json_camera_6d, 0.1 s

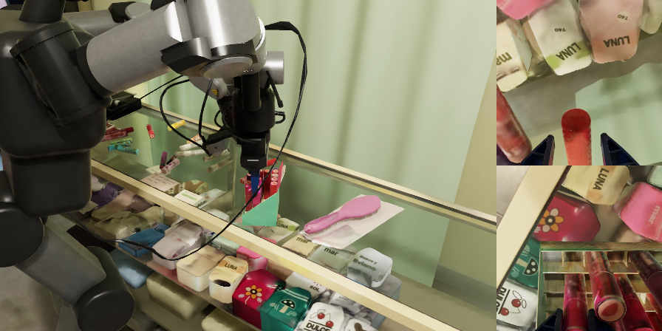R 19 54 1080, 0 86 51, 11 -51 85, 16. L 24 -7 1319, 27 76 59, -50 -41 76, 29. Camera 648, -1 -88 -48
{"right": {"position": [0.019, 0.054, 1.080], "rotation": [-0.994, -0.051, 0.095, 0.108, -0.508, 0.855], "gripper": 0.016}, "left": {"position": [0.024, -0.007, 1.319], "rotation": [-0.824, 0.499, -0.266, -0.497, -0.413, 0.764], "gripper": 0.029}}

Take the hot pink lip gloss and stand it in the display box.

{"right": {"position": [0.020, 0.050, 1.084], "rotation": [-0.994, -0.041, 0.101, 0.108, -0.486, 0.867], "gripper": 0.000}, "left": {"position": [0.023, -0.005, 1.322], "rotation": [-0.825, 0.501, -0.263, -0.494, -0.413, 0.765], "gripper": 0.030}}
